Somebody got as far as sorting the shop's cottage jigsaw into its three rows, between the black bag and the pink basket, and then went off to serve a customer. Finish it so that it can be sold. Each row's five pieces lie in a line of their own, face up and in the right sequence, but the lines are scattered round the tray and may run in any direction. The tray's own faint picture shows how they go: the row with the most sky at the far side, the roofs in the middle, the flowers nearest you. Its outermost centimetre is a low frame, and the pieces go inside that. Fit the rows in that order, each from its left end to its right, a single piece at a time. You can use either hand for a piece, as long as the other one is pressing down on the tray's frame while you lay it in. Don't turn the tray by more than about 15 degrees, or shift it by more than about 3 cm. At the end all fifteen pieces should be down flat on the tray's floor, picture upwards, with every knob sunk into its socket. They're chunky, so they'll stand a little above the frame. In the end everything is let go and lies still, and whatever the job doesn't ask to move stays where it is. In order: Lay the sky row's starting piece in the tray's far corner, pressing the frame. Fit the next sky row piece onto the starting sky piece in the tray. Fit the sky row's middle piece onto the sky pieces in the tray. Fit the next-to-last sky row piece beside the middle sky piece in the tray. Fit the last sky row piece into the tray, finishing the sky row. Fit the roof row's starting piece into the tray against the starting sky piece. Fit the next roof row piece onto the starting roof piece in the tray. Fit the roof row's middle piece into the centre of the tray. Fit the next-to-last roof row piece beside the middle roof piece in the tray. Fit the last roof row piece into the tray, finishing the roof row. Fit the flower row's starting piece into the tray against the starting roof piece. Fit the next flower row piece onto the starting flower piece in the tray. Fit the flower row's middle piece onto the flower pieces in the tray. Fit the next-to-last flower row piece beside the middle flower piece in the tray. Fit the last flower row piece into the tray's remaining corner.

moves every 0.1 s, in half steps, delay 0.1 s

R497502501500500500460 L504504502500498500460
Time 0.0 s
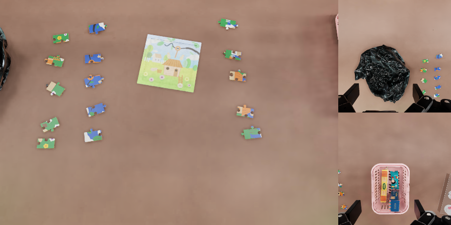C571 R635599387503600502600497498090e624551268 L369600398502600494600498498091e361554287

R493506501500500500460 L506506501500498500460
R482514505500500500460 L516516503500494500460
R472522507500500500460 L527526504500490500471
R457536511500500500460 L543540502500486500488
R445544514502502501460 L556550502499482502494
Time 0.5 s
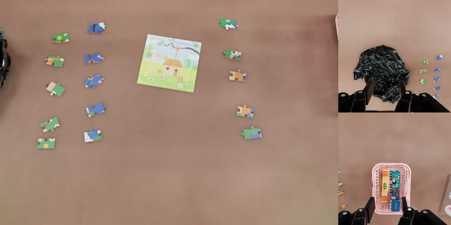C571 R633600388503600501600497500043e624551269 L370602399502600494600498501045e362554287

R432556515502504501462 L571562495499476502500
R422564512502504501477 L577570491499472502500
R410574509503504499491 L584582484499466502500
R402582508 L590588476501462503500
R391590503 L597596466501458503500
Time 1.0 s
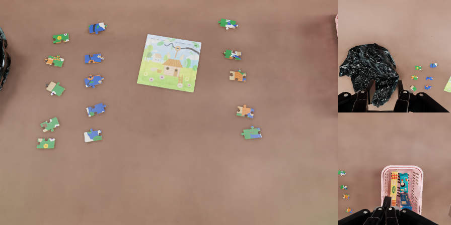C571 R619611391503600501600497500000e622551270 L384615400502600493599499517043e364554286

R385596500 L601600454501454503500
R381602496 L603604439500450504500
R378606492 L602606430500446504500
R374610486 L603610420500444504500
R371612483 L602612413501442503500
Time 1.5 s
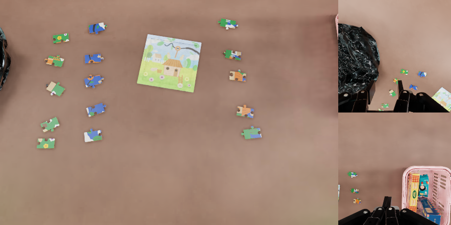C571 R594630390502600501600498499000e618552272 L404637394502600493589501546043e368553285

R372614476 L600614403501440503500
R372616472506502496500 L597614395501438503500
R373616466511502494500 L593610384501436503500
R373614461516502494500 L589608378501436503500
R377610452519502491500 L584604371501438503500
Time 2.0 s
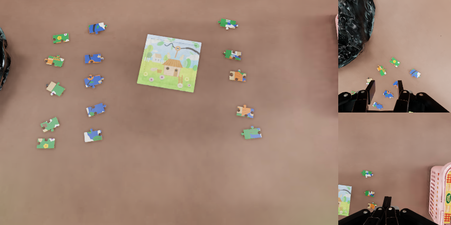C571 R567653385503600503600497499000e612554276 L425661378501600494564504577043e372553282

R379608447524500491500 L578600369501438503500
R386604441526500492500 L568594366501440503500
R390600438526500492500 L562590366501440503500
R399596436525500494500 L554586368499444502500
R404592436525500494500 L549582370500446500500
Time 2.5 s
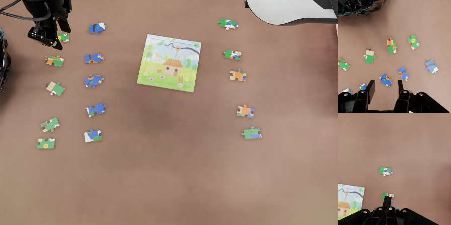C571 R542674374509598518600491499000e604557279 L441683354501600494530505595043e376553280

R413586436525500494500 L542578376500450500500
R419582436525502494500 L538574379500454500500
R428574441524502496500 L532570387499458502500
R436570444526500496500 L528564396499462502500
R446562449524500496500 L521558411499468502500
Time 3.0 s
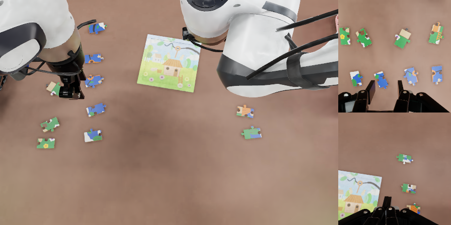C571 R525691360514594532599486498000e594561281 L450698331502600494500506600043e380553278

R455558450521500497500 L516552422500474500500
R463550456516500499500 L509544438502480501500
R470544464513500500500 L505540447502484501500
R480534476509502500500 L501530463501488503500
R485530484507502499500 L501522474501492503500
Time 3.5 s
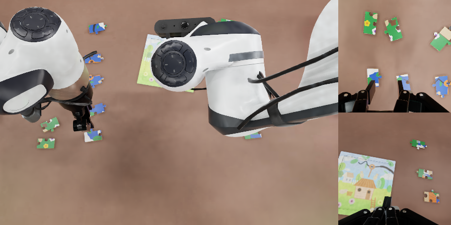C571 R516702348516590542599484497000e585566281 L453707317502600493485507599043e384555279

R490520493 L500512487
R491516500 L498506495e512500488
R494506508 Le509498484
R494502513
R496498514 L503498495
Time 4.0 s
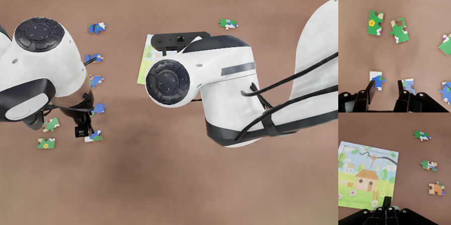C571 R515707344516589542599483497000e583567281 L452710316501600494483507598043e386556280

R496496514 L503496495
R494496513 L502496496
R494496513 L502496496
R495496511 L502496496
R497498512 L502496496
R497498512 L500496496
R497498512 L500496496
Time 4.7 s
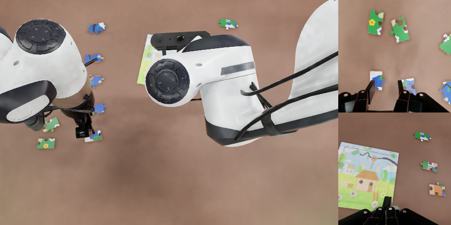C571 R515706345516589542599483497000e582567281 L453710315501600494483506598043e387556279

R497498512 L499496497
R495498511 L496496498
R496498509 L496496498
R497500505 L496496498
R498500504 L496496498
